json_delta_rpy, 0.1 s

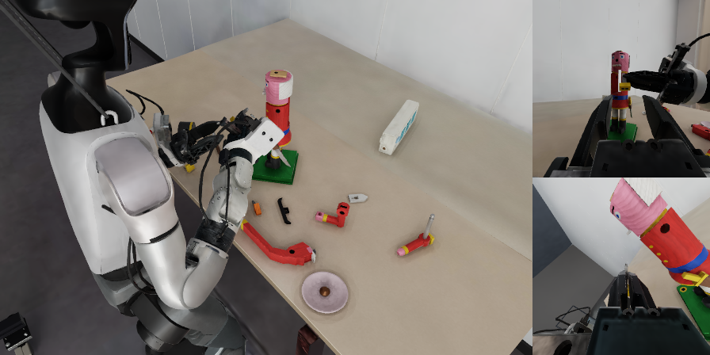R 266 35 163, 57 81 13, 60 -30 -74, 3. L 220 62 129, 82 -37 43, -41 -91 1, 42. Camera -66 -547 624, 40 61 -69, 83 -56 0

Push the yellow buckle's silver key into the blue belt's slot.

{"right": {"grip": 0.00}, "left": {"position": {"x": 3.1, "y": -0.9, "z": 1.5}, "rotation": {"roll": -0.1, "pitch": 0.2, "yaw": -0.1}, "grip": 0.52}}
